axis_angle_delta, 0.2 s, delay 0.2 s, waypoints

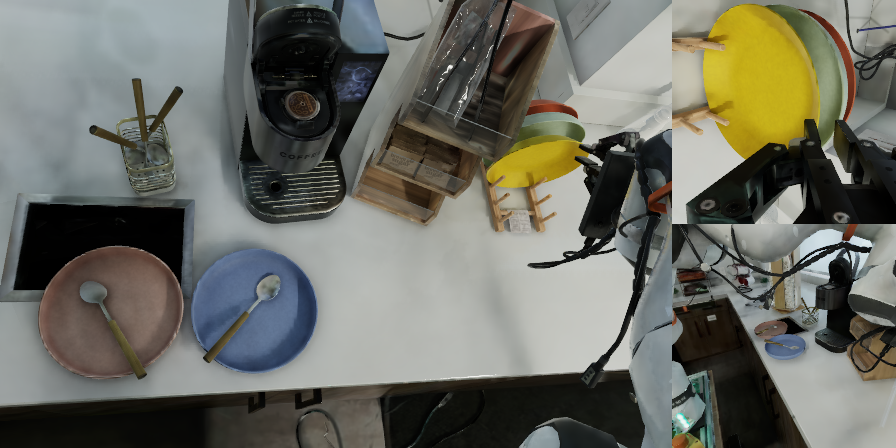R 685 -458 237, 76 -4 -65, 65 1 76, 19. Camera 300 201 864, 36 -27 -89, -10 -96 25

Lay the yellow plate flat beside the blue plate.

position: 1.1 -0.2 -0.6; rotation: -0.22 -0.06 0.97 0.6; gripper: 1.9
